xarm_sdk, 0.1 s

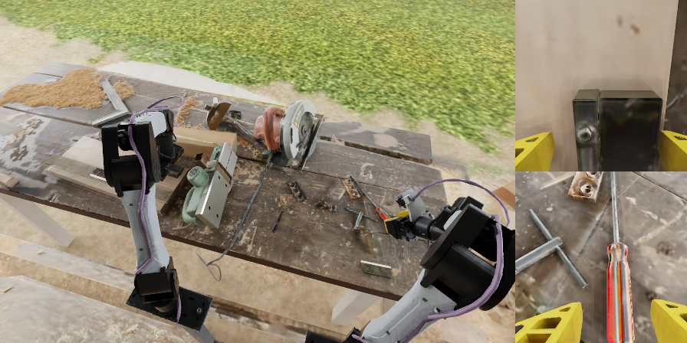R 408 -322 43, 52 49 -70, 69 -72 1, 46. L 381 438 40, 1 18 -98, 100 -5 0, 69. Camera -107 -44 777, 60 19 -78, 30 -95 0
right.set_servo_cartesian([408.1, -321.6, 42.8, 179.5, -45.5, 44.3])
right.set_gripper_position(411)
left.set_servo_cartesian([380.7, 437.9, 40.5, -179.8, -10.6, 86.8])
left.set_gripper_position(622)

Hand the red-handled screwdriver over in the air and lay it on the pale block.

right.set_servo_cartesian([411.8, -321.7, 27.8, 179.0, -44.5, 43.2])
right.set_gripper_position(401)
left.set_servo_cartesian([384.8, 435.5, 43.1, -180.0, -10.3, 85.9])
left.set_gripper_position(627)
